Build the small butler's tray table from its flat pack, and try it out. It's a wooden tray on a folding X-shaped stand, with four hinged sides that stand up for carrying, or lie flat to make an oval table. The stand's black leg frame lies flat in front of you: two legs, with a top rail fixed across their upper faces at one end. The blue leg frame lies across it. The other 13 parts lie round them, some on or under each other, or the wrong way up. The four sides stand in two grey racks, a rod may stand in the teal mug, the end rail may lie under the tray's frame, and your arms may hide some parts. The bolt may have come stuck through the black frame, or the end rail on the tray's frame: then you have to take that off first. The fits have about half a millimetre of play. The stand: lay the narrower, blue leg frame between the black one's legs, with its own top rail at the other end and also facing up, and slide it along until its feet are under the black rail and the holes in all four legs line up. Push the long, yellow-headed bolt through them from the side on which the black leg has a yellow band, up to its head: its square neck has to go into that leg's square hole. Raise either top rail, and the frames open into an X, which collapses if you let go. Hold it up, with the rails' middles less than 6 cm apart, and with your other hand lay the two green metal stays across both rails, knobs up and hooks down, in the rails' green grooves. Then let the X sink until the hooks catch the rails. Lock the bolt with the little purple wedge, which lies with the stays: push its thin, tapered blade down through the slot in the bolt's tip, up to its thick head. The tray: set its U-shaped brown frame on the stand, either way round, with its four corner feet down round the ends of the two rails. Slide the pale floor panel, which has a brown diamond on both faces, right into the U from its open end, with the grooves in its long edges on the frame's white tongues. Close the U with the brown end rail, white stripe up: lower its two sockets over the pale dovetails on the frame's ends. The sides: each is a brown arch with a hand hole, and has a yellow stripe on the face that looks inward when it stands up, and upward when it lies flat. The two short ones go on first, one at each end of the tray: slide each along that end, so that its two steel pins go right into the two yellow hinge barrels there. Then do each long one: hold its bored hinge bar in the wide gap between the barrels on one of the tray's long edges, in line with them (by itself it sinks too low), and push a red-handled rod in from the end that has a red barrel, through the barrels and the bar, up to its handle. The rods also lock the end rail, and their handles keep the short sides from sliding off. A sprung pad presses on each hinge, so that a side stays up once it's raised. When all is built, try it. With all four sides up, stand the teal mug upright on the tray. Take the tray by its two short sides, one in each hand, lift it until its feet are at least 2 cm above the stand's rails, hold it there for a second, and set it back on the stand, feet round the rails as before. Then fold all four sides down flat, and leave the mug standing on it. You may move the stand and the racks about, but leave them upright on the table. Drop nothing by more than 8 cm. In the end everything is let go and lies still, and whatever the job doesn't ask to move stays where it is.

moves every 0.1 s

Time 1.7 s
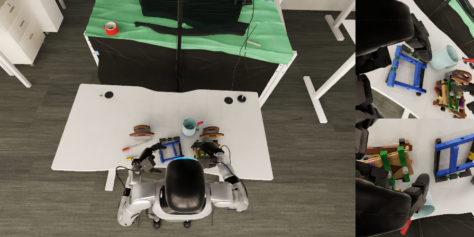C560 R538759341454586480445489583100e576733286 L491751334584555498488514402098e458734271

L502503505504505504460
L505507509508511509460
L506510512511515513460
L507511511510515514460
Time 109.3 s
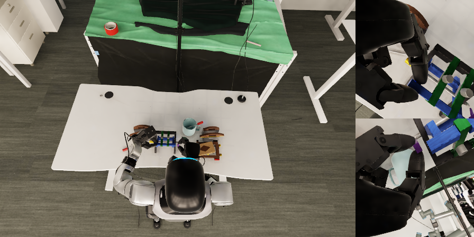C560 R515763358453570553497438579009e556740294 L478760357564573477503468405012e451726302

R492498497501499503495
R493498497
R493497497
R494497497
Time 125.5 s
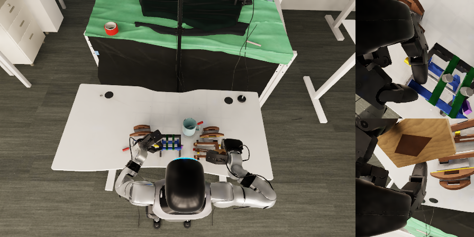C560 R570741339499600493486506599064e594707285 L486760351565573477504467406012e452729299

R544488505506507499490 L508501494
R542496508506506498490 L506501495
R539507510506506498490 L506501496
R535514508504506499490 L505501497
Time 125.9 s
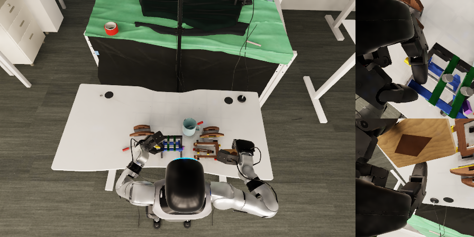C560 R583742340499600497493503600064e593707278 L488760350565573477504467406012e453730299

R524523509502504499490 L506501497
R514531512 L506501496501500500490
R508538512 L506502495
R507541510 L504501497
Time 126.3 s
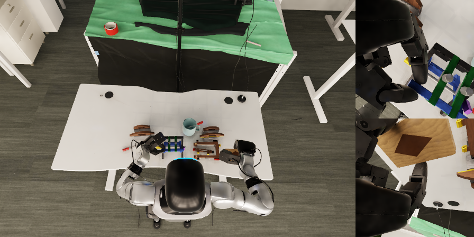C560 R587753344498600500495500600064e592713281 L489760349565573478504468406012e454731298

R507541510 L503501498
R506538510 L502501499
R506527506 L502501499
R507521504 L502501499
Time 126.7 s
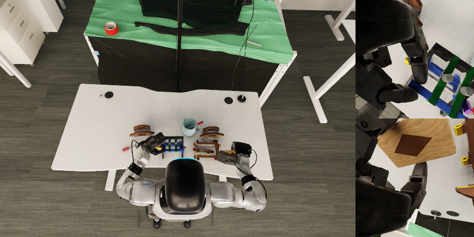C560 R587765347499600498495502600064e588719285 L489760349565573478504468406012e454731298

R507517506 L502501499
R505517507 L501501499
R505514505
R505511504
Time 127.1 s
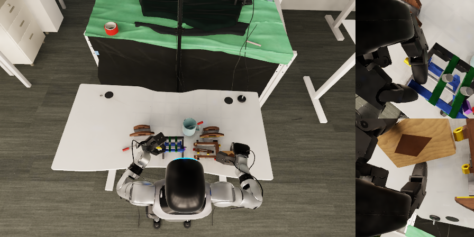C560 R587772348499600498495502600064e586722288 L489760349565573478504468405012e454731298

R506508504
R505506505
R505505505
R504505505
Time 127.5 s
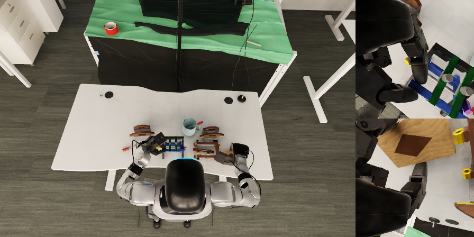C560 R587775349499600498495502600064e585724289 L489760349565573478504468405012e454731298

R505505504
R504502503
R505500502
R504498503
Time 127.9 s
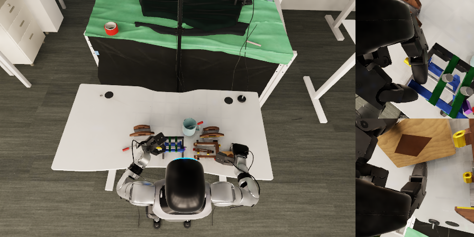C560 R588776350499600498495502600064e584724290 L489760349564573478504468405012e454731298

R504497503
R503497503
R503496503
R503497502
R503497502
R503498502
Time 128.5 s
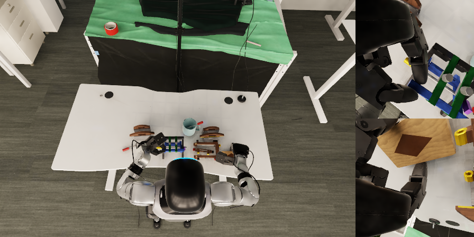C560 R588776350500600498495502600064e585724290 L489760349564573478504468405012e454731298

R502498501
hold
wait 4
R500504499
R500507500
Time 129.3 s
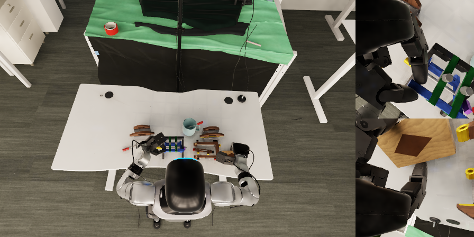C560 R589776350500600499496501600064e585724291 L489760349564573478504468405012e454731298

R500507499
R498507499
R497506500
R498505500
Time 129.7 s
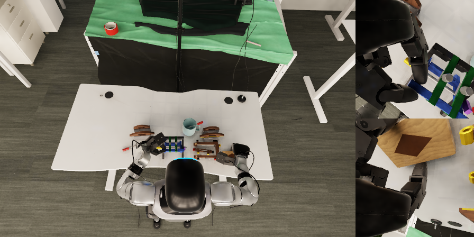C560 R589777350500600499496501600064e584725291 L489760349564573478504468405012e454731298

R497504500
R498502500
R498502500
R497502500
R498502500
R498501500
R498501500
R498501500
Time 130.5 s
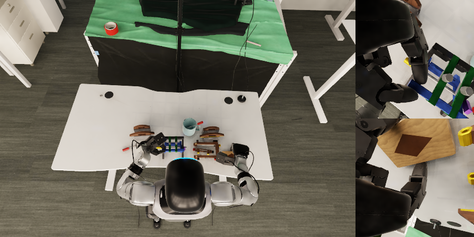C560 R589778351500600499496501600064e584725291 L489760349564573478504468405012e454731298

R500501500500500500516 L500501500500500500518
R501500500500500500516 L500501499500500500518
R501500500501500500514 L500501500500500500515
R501500500501500500509 L499499502501500500510
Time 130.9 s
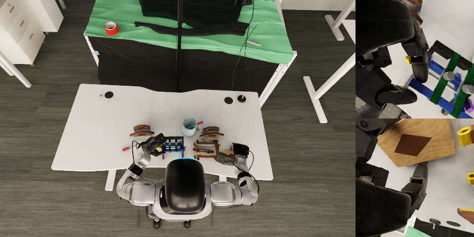C560 R589778351500600500495500600069e584725291 L490761348565573477504467406018e454731297

R501495500500500500507 L496494504501500500508
R501490499500500500506 L492489505501500500507
R501486499500500500505 L489486506501499500506
R503483500500501500505 L490484506501499499506
